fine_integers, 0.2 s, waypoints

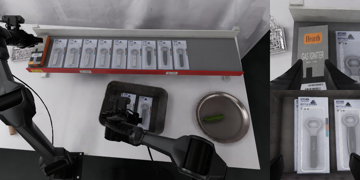R 218 67 104, 46 -5 -89, -7 -100 2, 85. L 498 510 213, 55 1 -84, 4 -100 1, 27. Camera 1 -5 881, 40 4 -92, 7 -100 -1
21767,6724,10428,30166,-1022,7384,8518,49776,51007,21307,30095,737,8947,2679

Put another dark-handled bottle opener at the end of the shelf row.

22392,6578,9344,30132,-1107,7366,8648,49773,51016,21317,30101,738,8952,2654
